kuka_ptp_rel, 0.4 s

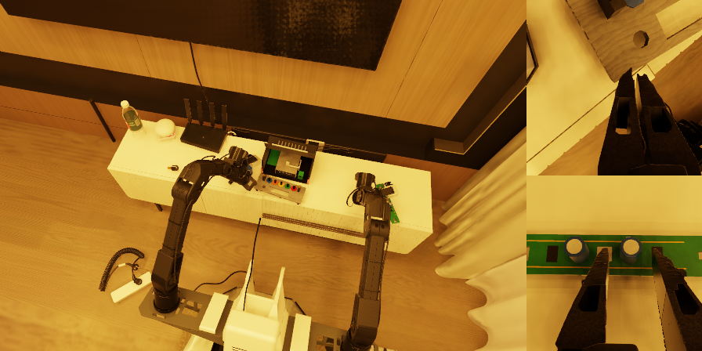R joints 5 126 -101 13 -50 59, 521 -408 39, 34 -72 -60, -91 -42 -1, 28. L joints -17 110 -89 16 -15 17, 464 143 71, 29 -48 -83, -59 -77 24, 0. Camera -202 -51 1320, 49 12 -86, 24 -97 1

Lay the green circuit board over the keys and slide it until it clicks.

R: PTP_REL {A1 -1.24, A2 1.54, A3 -0.94, A4 -1.43, A5 1.02, A6 -1.21}
R: GRIP(29.1)
